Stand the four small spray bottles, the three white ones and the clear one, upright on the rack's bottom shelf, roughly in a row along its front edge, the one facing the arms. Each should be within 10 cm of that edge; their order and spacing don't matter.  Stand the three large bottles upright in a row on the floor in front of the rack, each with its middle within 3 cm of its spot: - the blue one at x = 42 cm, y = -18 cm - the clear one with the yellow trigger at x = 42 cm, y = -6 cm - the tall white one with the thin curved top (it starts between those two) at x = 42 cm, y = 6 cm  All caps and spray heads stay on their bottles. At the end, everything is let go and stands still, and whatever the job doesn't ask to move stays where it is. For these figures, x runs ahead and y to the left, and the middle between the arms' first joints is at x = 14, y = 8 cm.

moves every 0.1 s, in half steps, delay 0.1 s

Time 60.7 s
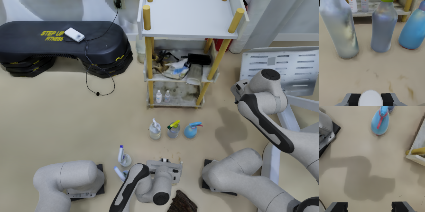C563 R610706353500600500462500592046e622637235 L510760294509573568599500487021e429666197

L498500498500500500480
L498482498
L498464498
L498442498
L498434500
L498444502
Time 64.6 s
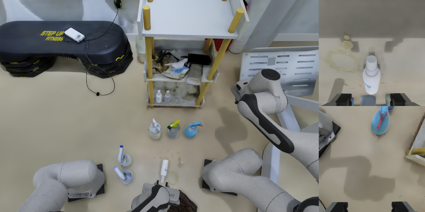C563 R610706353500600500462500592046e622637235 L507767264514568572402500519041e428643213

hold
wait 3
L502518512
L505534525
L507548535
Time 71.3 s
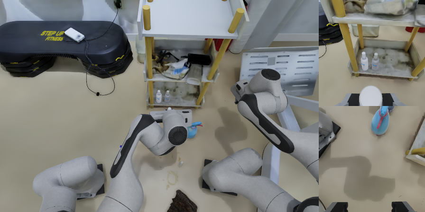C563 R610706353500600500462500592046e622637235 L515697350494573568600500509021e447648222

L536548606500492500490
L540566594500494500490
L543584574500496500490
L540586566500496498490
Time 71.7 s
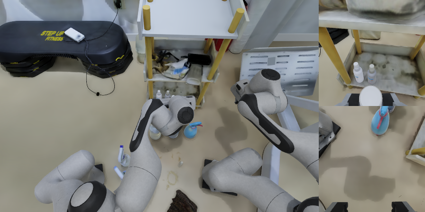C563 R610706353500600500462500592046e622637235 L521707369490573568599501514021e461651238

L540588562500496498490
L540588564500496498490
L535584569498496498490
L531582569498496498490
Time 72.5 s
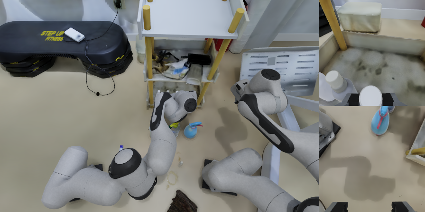C563 R610706353500600500462500592046e622637235 L530740396487573567598501518021e478672266

L500532532e511538524
L502524516e509534507
L504510503
hold
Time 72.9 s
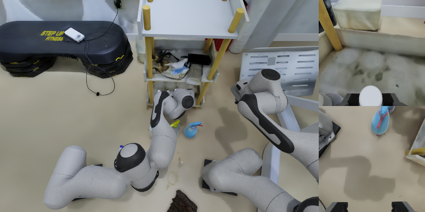C563 R610706353500600500462500592046e622637235 L529746403487573567598501518021e480678272

hold
hold
hold
hold
hold
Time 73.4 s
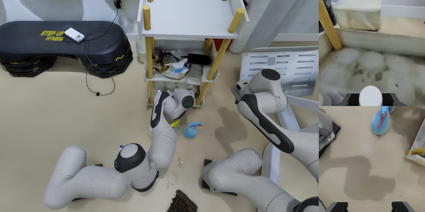C563 R610706353500600500462500592046e622637235 L529746403487573567598500518021e480678272

hold
L502500500500500500515
L500500500500500500515
L500500500500500500514
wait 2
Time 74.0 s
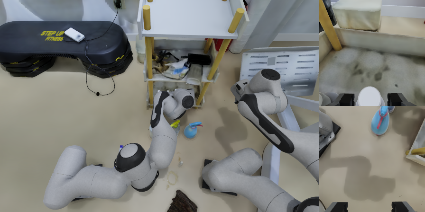C563 R610706353500600500462500592046e622637235 L529746403488574567598500518035e480678271

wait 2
L502486482
L506472467
L510448437
L510438423
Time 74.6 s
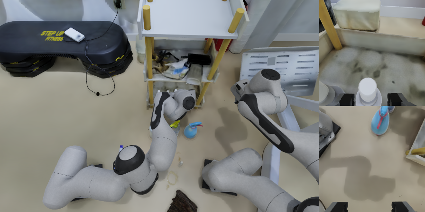C563 R610706353500600500462500592046e622637235 L531742398488574567598500518035e479675267

L510432409502504500500e480464409
L511432405502508500500e474464408
L512436395500516500507
L513438391500524502507
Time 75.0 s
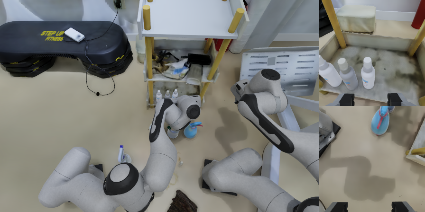C563 R610706353500600500462500592046e622637235 L535727376493573568599500510036e473666248

L507448386500526500506
L504462381502524500500
L502482375502522500500
L501492373502520500500
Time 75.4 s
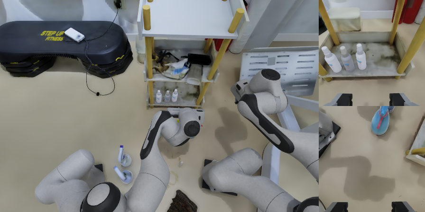C563 R610706353500600500462500592046e622637235 L538719351506573568600500491040e461656231

L495502374500518500500
L492506376500518500500
L492514378500518500500
L492520378500518498500
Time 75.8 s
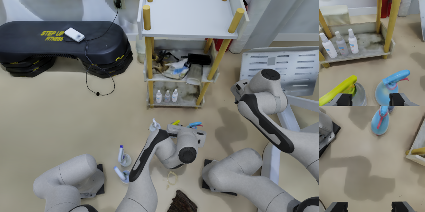C563 R610706353500600500462500592046e622637235 L538721324516574566597500477040e447653217

L488530381498518500500
L483538385498520500500
L482552391496520499500
L482560395496520499500
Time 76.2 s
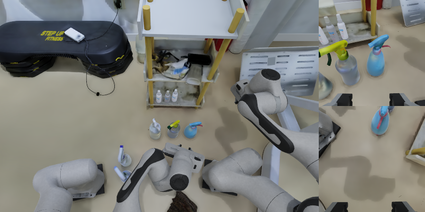C563 R610706353500600500462500592046e622637235 L536728301524575562593500464040e435653208

L483568417496516501500
L484570435496512499500
L489564464
L493556479e513524490
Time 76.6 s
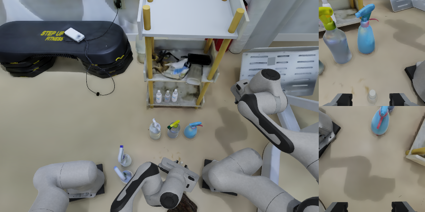C563 R610706353500600500462500592046e622637235 L532742284530577557589500454040e429653205

L497536492
L501524494
L502508498
hold
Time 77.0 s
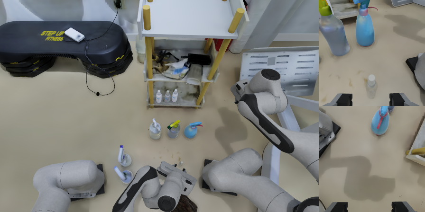C563 R610706353500600500462500592046e622637235 L531749282530577557589500454040e431656203

hold
hold
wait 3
L507514509
L512530520
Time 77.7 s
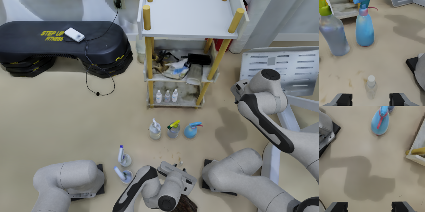C563 R610706353500600500462500592046e622637235 L531750282530577557589499454040e433657204

L518546531
L520550535
L517544526
L513538522
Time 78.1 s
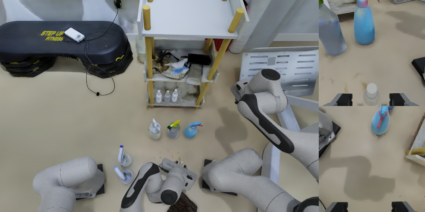C563 R610706353500600500462500592046e622637235 L534759288530577557589499454040e442659208

L510524513500502500494
L507514509500500500494
L503504504500500500462
L500502498502500502472
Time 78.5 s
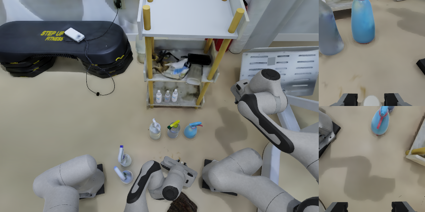C563 R610706353500600500462500592046e622637235 L536763291530577557589499454016e448662210

L498502498502500502484
L498502500502500502485
L498502500500500500485
hold
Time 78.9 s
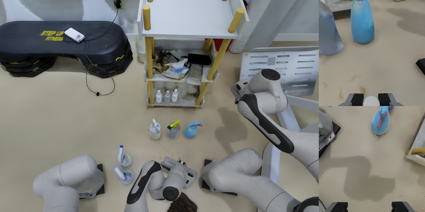C563 R610706353500600500462500592046e622637235 L536763291530576557589500454015e447661210

L498482500
L498464500
L498440500
L498432498
L498444500
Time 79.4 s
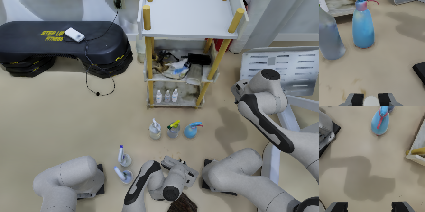C563 R610706353500600500462500592046e622637235 L536754291530577557589499454015e443658209

L498458500
L498478502
L500490502
hold
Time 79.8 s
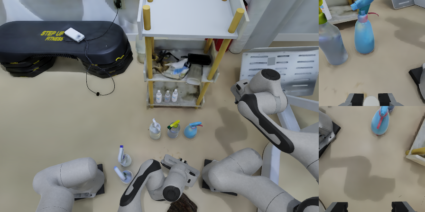C563 R610706353500600500462500592046e622637235 L536749291530577557589500454015e439655209

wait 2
L495488520
L489480541500498500490
L480458572500494500490
L478442586500494500490
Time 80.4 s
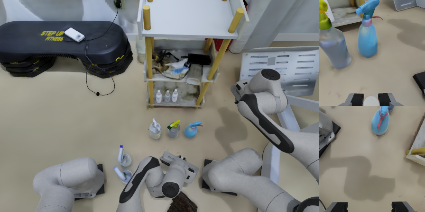C563 R610706353500600500462500592046e622637235 L533745299529576558590500456015e440652212

L477418584500494500490
L478404576498494502490
L482386556498494502490
L486380545500494500490
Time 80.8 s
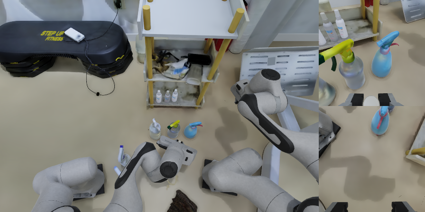C563 R610706353500600500462500592046e622637235 L529728314526577559592500460015e438645217

L493388556500494500490
L496402576500492502490
L504432607500492502490
L512458619500492500490
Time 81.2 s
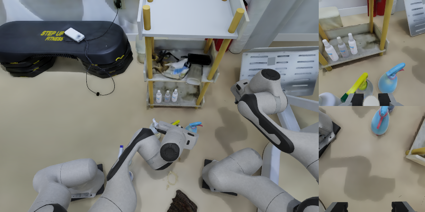C563 R610706353500600500462500592046e622637235 L528706329523577560594500465015e436641221

L517488627500494500490
L522502626500494500490
L527528615500494500490
L530548605
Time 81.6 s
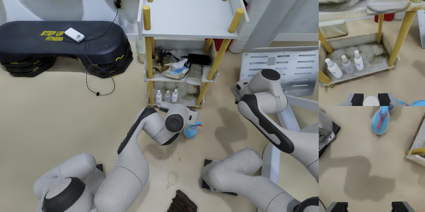C563 R610706353500600500462500592046e622637235 L530704355519577561596500471015e448639238

L535574583500498500490
L535584571500496498490
L536590561
L537590557502498500490
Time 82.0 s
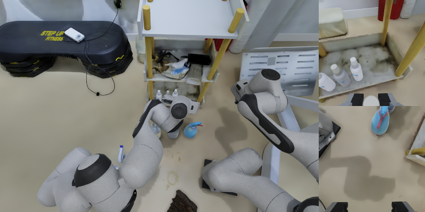C563 R610706353500600500462500592046e622637235 L536719372517577562596500473015e462646255

L534584563
L534578565500498498490
L531566567
L527554568
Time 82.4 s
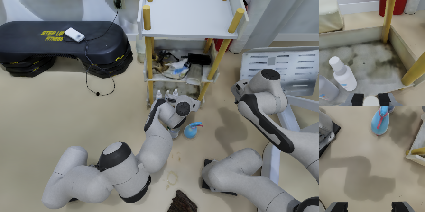C563 R610706353500600500462500592046e622637235 L542739387516577562597500475015e473661268

L522544559e526564546
L519540551e524564535
L514532528
L510522517
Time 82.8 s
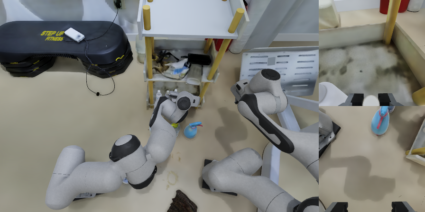C563 R610706353500600500462500592046e622637235 L545747397516577562597500475015e477671277

L503506508
L504502503e504512497
Le505510491
hold
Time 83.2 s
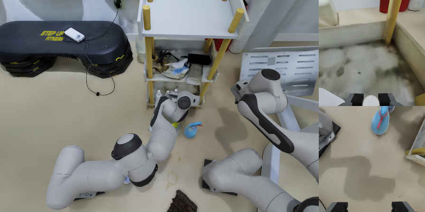C563 R610706353500600500462500592046e622637235 L546749398516577562597500475015e478673278

hold
hold
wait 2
L500500500500500500516
L500500500500500500516
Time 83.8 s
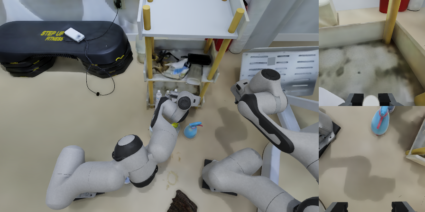C563 R610706353500600500462500592046e622637235 L546749398516577562597500475015e478674278

L500500500500500500516
hold
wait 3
L496484483
L490466466
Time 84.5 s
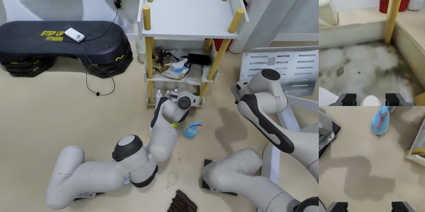C563 R610706353500600500462500592046e622637235 L546748398516577562597500475031e478672275

L482440437
L476426422e480444411
L473420412e473444400
L476422410
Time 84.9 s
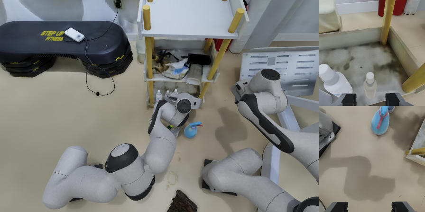C563 R610706353500600500462500592046e622637235 L543733383517576562597499475031e474663262

L481428413500498502540
L485430419500498502540
L493446430500500502533
L493462445498500502512
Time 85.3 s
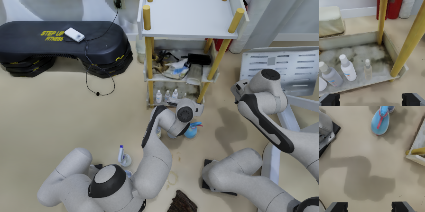C563 R610706353500600500462500592046e622637235 L541720368517576562597500474070e468656247

L494480473500498502505
L498488484
L497498494
L496502497
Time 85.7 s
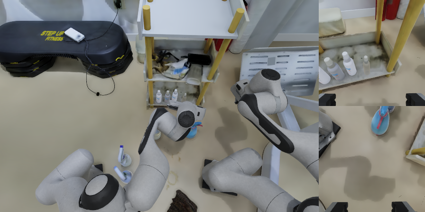C563 R610706353500600500462500592046e622637235 L541715362517577562597500474075e464654240

L496502501
L498502502
L498502500
L498504500
hold
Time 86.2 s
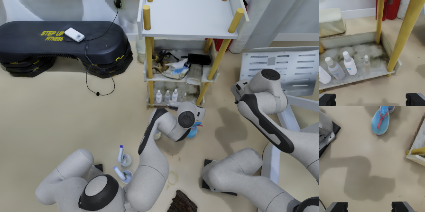C563 R610706353500600500462500592046e622637235 L541715362516577562597500475075e464654240

hold
hold
hold
hold
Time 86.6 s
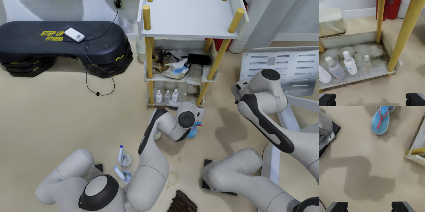C563 R610706353500600500462500592046e622637235 L540715361516577562597500475075e464654240

hold
hold
hold
hold
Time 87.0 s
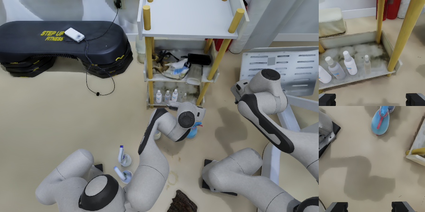C563 R610706353500600500462500592046e622637235 L540715361516577562597500475075e464654240

hold
hold
hold
hold
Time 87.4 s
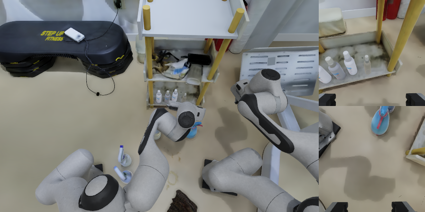C563 R610706353500600500462500592046e622637235 L540715362516577562597500475075e464654240

done
